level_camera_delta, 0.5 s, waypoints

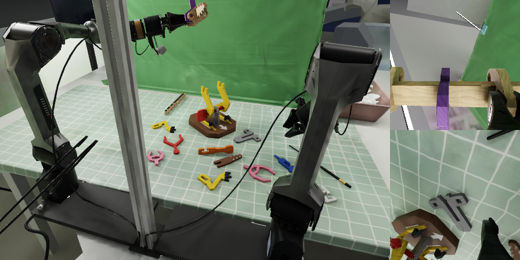R 306 433 684, -36 85 39, -4 40 -92, 31. L -29 129 838, 97 -12 22, -18 28 94, 8. Camera 531, 0 54 84, 100 0 0

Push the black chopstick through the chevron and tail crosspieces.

R578532438486564538499 L500500500500500500492
